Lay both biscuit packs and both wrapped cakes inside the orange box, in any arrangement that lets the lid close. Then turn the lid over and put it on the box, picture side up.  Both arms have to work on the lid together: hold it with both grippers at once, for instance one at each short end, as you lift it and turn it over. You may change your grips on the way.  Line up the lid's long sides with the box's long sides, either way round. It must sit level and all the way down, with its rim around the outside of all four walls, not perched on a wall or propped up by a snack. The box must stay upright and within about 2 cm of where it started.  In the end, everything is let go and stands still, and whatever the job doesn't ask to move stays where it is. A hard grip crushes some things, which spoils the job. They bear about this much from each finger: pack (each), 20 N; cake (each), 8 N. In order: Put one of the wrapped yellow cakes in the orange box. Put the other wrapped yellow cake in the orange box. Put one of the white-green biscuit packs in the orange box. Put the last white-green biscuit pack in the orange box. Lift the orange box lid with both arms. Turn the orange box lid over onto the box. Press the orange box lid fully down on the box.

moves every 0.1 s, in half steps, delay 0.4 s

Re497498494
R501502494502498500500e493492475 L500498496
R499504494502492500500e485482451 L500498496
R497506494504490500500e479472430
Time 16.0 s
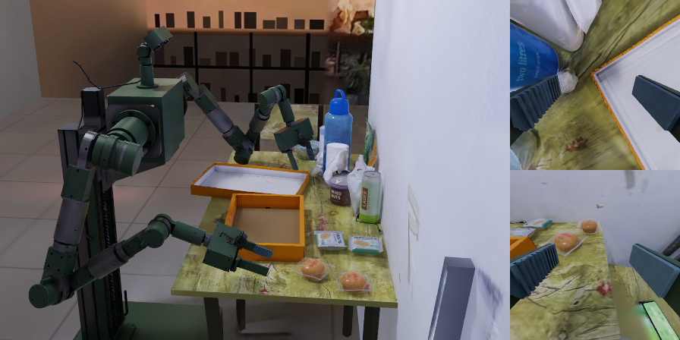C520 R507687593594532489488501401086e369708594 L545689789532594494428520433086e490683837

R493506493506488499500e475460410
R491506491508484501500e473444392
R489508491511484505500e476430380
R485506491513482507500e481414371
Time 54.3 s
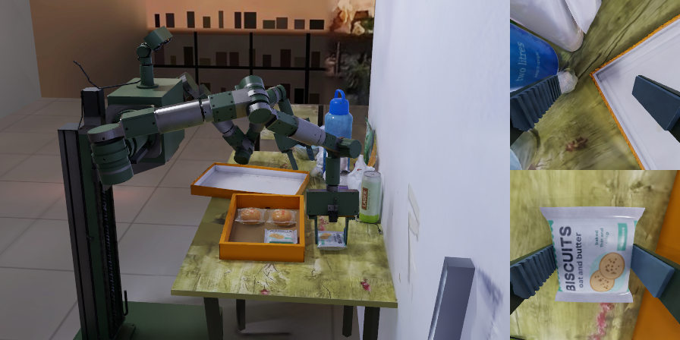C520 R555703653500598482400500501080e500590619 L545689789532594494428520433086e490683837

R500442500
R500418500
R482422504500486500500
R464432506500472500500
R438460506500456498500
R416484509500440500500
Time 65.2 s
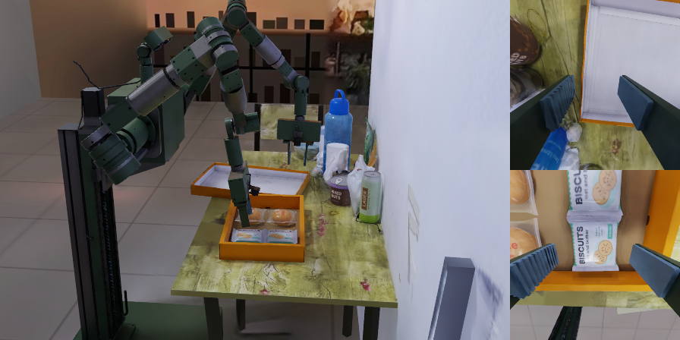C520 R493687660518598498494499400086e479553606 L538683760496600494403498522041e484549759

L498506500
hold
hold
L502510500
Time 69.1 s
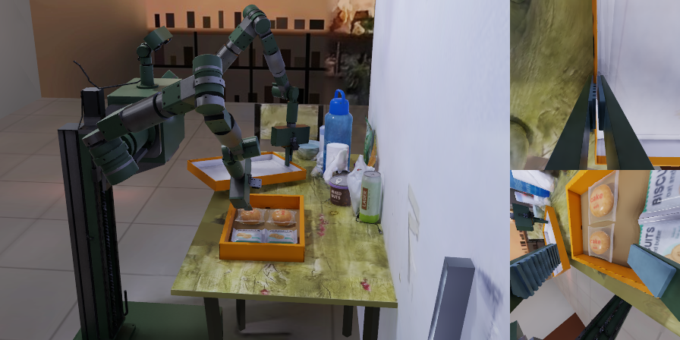C520 R494673675519568571496573431082e474573558 L530700820493600496415492448003e503557790

R505490550528494501500e534546521 L459500514487458509498
R506488558524494500500 L458500502487458507498
R504494556514494503494 L460500478486458505498
R504496554506494503494 L461500458488458505498
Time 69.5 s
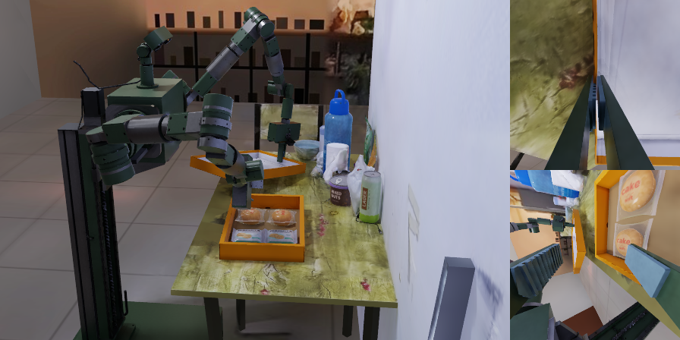C520 R495668685516541590497591459075e478591551 L522700832487598484440479423003e506561800

R505496550500496502500 L469502433490462503498
R505498544 L477504418494468501498
R503500532498498502500 L486502421496478500498
R500502524496498504500e513490527 L492502426498484500498
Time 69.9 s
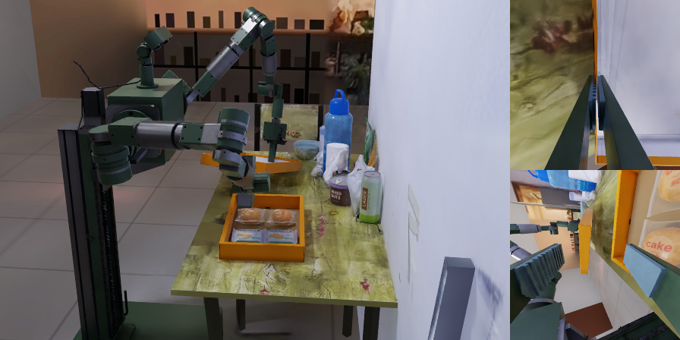C520 R496667695513531594498595469071e484598556 L514701829489595472465470411003e505561807

R500500516 L498500444500488500498e498494460
R501498512 L500500458500492500498e498496464
R501500506 L500500480
L500500496
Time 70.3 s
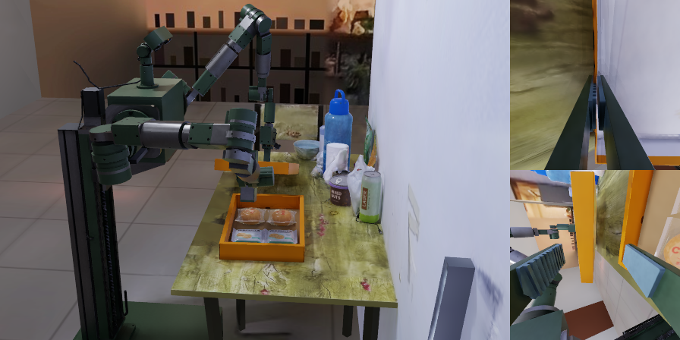C520 R497667703510532594497595468070e489600563 L509702814495594467485466407003e503557804

Re501490506
Re501490506
hold
hold
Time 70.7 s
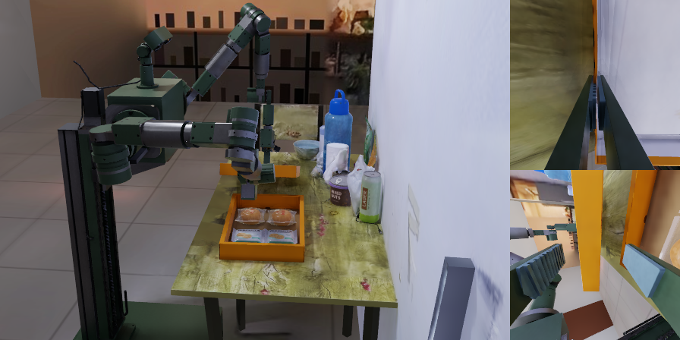C520 R498667705510533594497594467070e490600565 L509701806497594466490466406003e503556798

hold
R503502510
R506502519
R510504537498500500500e517520526
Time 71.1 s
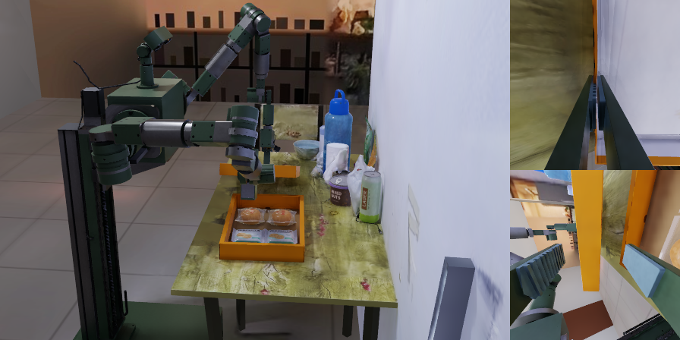C520 R497667705510533594497594467070e491600566 L509701806497594467490466406003e503556798

R511508549496498500500e524532534
R507512548
R504512542
R501512532
R500508524e516450555
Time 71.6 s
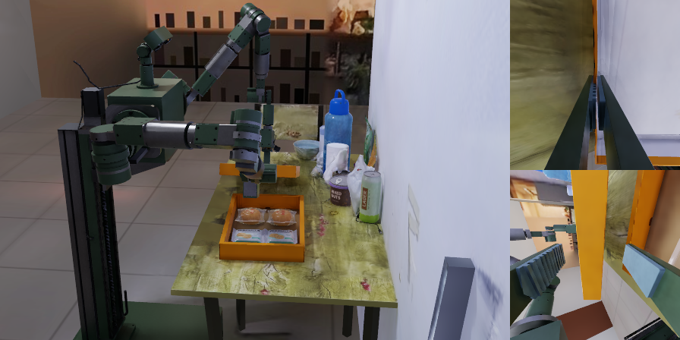C520 R499667711510534594497594466070e493603568 L509701806497594466490466406003e503556798

R499504512500502500460e514422555
R500504504498502498460
R500502500500500500460
R500500500500500500462
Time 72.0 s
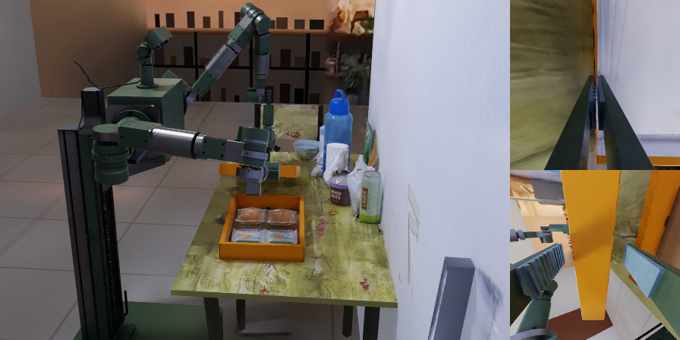C520 R500670719508534594496594466070e496611574 L509701806497594466490466406003e503556798

R500500500500500500462
R500500500500500500462
hold
hold
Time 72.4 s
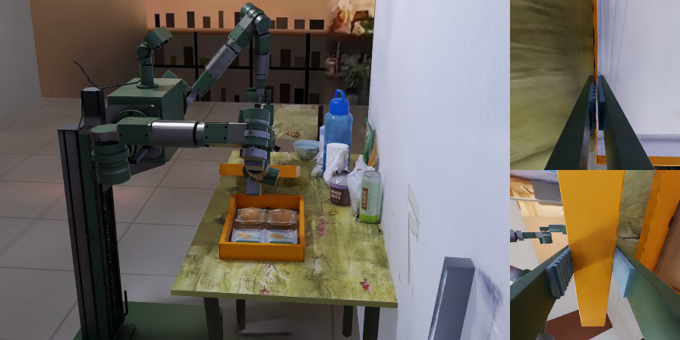C520 R501670720510535593497594466039e497604579 L509701806497594466490466406003e503556798

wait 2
R500490500 L500486500
R500480500 L502474500502502500498
R500460496504500500490 L504450498504502500498
R499442492506502499490 L502426498506500499498
R500428484508502499490e480472466 L505402493508502499498
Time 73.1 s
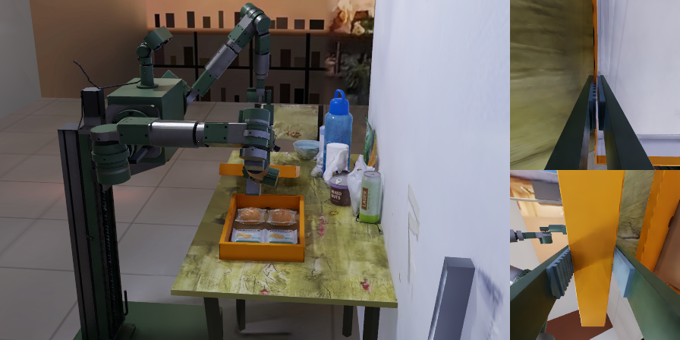C520 R501670720510535593497594466039e497604579 L509701806497594466490466406003e502555797

R498416478510502497490 L507388487510502499498
R502422462512504497490 L507388473512504497498
R503428451512502497490e461616393 L510390461512504497498
R506452439512502497490e452672388 L513414450512504499498
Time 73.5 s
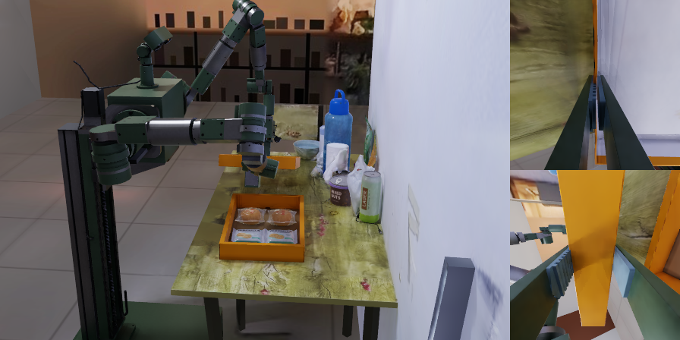C520 R500660719510532594496595469039e495601574 L509689806496595470489469405003e494548788

R509478429512504501490e441634412 L512438440512502499497
R507496447508504503490 L508466457508502499498
R504502465506502501490 L505484469504502500498e461482496
R500506484 L503494486e476480517
